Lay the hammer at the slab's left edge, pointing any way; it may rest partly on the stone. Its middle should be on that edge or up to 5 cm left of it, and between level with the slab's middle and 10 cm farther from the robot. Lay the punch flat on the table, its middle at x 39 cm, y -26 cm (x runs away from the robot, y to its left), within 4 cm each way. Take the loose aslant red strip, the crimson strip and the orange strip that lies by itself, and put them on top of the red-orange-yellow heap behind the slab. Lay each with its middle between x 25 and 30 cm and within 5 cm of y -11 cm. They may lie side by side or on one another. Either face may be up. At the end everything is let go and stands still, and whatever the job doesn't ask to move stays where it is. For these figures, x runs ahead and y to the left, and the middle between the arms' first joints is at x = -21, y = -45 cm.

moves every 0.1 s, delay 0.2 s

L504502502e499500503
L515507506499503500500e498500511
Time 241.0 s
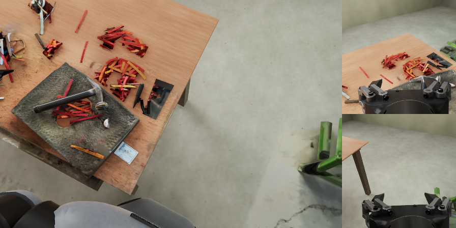C570 R608678249505558581600497496090e548650120 L383676355567558547555504417090e346652234

L531513511497508500500e496500525
L546519515495512501500e495498537
L556524516494514502500e496495546
L562528515493515504500e497491551
L564530512493516506500e500485556
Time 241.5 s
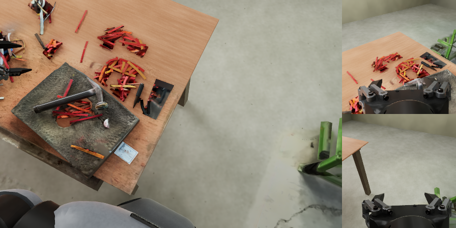C570 R608678249505558581600497496090e548650120 L403685361572562531540499408090e346649249

L560531507493517509500e503478559
L552532503493517513500e506471559
L539532501494515516500e509465556
L524531500495514518500e512459551
L507528500496511520500e515454544
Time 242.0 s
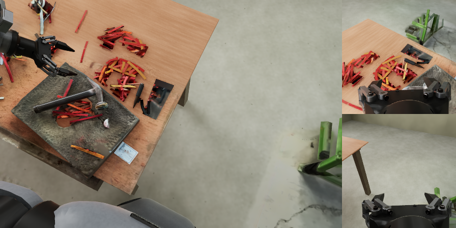C570 R608678249505558581600497496090e548650120 L429701363562579503514493401090e349636275

L492523502498509522500e516452537
L480518504499507522500e518452529
L468511506499504520500e517452521
L464504508500502518500e516457514
L466500508501501516500e513465508
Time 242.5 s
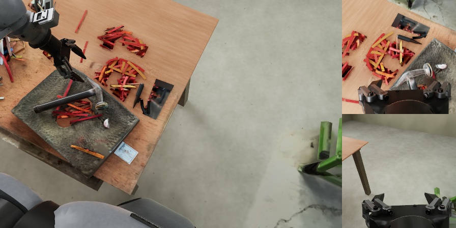C570 R608678249505558581600497496090e548650120 L423709365533594494503493400090e355617291

L472498506502500512500e510474504
L482498504501500507500e506484501
L492499501e502493500
L497499501
hold
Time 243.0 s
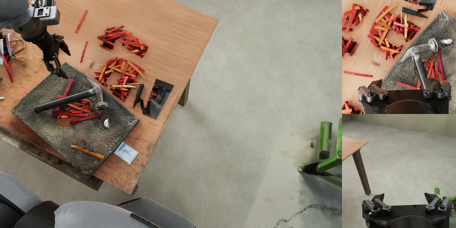C570 R608678249505558581600497496090e548650120 L412709367516599495504495400090e358607292

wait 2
L500508491502495497491
L500516482504490494491
L505526468504486489480
L510528464506484487485
L502532463506482488480e500451470
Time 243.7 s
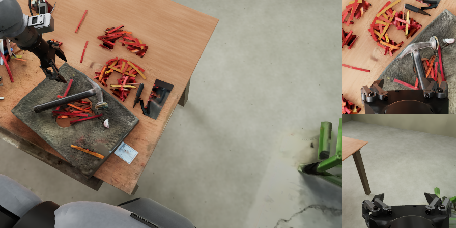C570 R608678249505558581600497496090e548650120 L413715362525597503516499401075e354609285

L497538461504481489487e501462476
L498536470500490495492
L505528485
L509521497
L508519499
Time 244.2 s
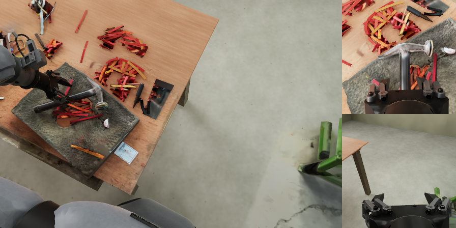C570 R608678249505558581600497496090e548650120 L414729351535593514534502406059e352602278

L504511501499500500460
L502503501500500500460
L500500501500500500460
L500500500500500500470
L500500500500500500473
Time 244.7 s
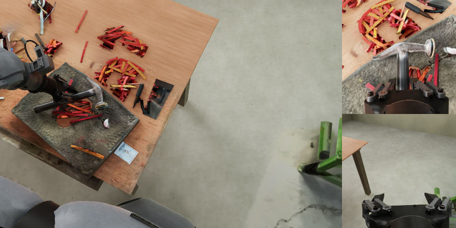C570 R608678249505558581600497496090e548650120 L416733351535593513534501406028e352606280

L500501500500500500473
L500501500500500500473
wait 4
L499487500
L498475501
L484469510499495499490
L472472520499490497490
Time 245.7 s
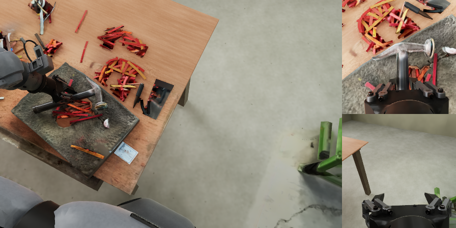C570 R608678249505558581600497496090e548650120 L415730350534593512534500406028e352605279

L450484529498484496490
L439493534497481496490
L432498536496480496490
L434497536496480495490
L439501532496480495490
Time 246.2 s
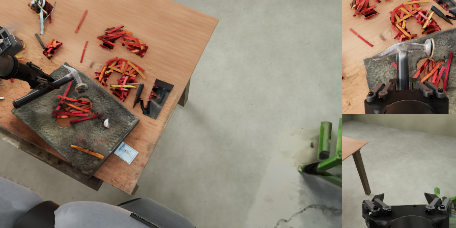C570 R608678249505558581600497496090e548650120 L390724363538591515559488420028e352603278

L446503530496481496490
L464513521498489497490
L479520516501495498490e500523511
L492521508e500517508
L497517504
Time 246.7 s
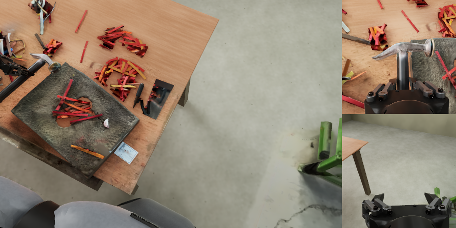C570 R608678249505558581600497496090e548650120 L372731372539590519573481435028e351611281

L500508504
L501503504
L501501503500500500519
L501501501500500500519
L501500500500500500517
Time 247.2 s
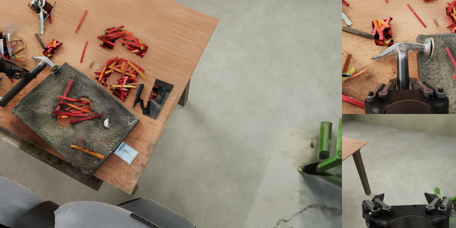C570 R608678249505558581600497496090e548650120 L371736373539590519574481435028e351616283

L500499500500500500506
hold
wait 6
L496487498
L491475496
L488461494
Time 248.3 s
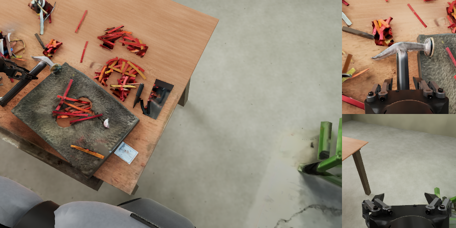C570 R608678249505558581600497496090e548650120 L370733372540590519574481435046e352612282

L490455490
L519467489500496502500
L548483489499493505500
L573497483498495503496
L575497486499495503500e507482498
